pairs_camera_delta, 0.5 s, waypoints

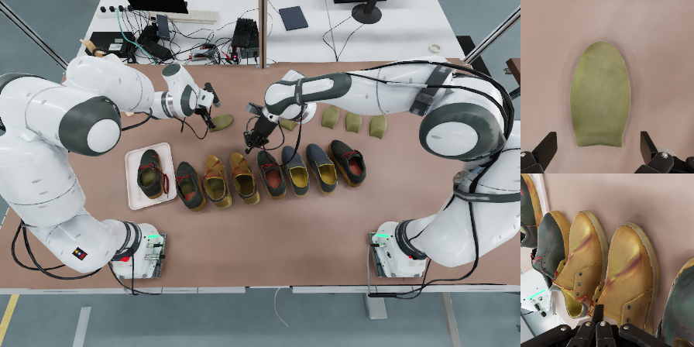R -52 -96 868, -53 67 52, 73 6 68, 0. L -252 -266 1043, 18 27 95, 46 83 -33, 88. Camera 931, -1 -35 -94

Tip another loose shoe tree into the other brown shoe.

R: position x=-3 y=-1 z=+0 rotation rx=-0.1 ry=-0.1 rz=+0.0 | L: position x=-2 y=+0 z=+0 rotation rx=+0.1 ry=-0.3 rz=+0.0 grip=+1
